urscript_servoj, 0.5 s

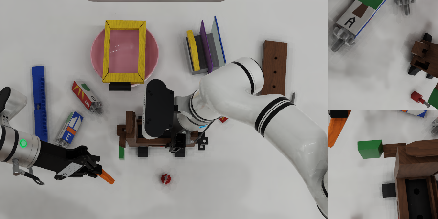R joints 68 115 -129 -32 -104 -60 123, 367 -8 47, 1 26 -97, 100 0 0, 52. L joints -34 -86 132 50 -120 -70 -9, 277 141 104, -14 -68 -72, 39 -71 59, 7. Camera 165 5 950, 27 0 -96, 0 -100 0
servoj([1.1889, 2.0155, -2.2487, -0.5532, -1.8155, -1.0522, 2.1475]) # right
rq_move(41) # right
servoj([-0.5862, -1.5004, 2.2990, 0.8663, -2.0928, -1.2162, -0.1598]) # left
rq_move(226) # left

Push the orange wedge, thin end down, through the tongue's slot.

rq_move(214) # right
servoj([-0.7018, -1.4530, 2.2724, 0.9929, -1.8859, -1.2360, 0.1600]) # left
rq_move(255) # left
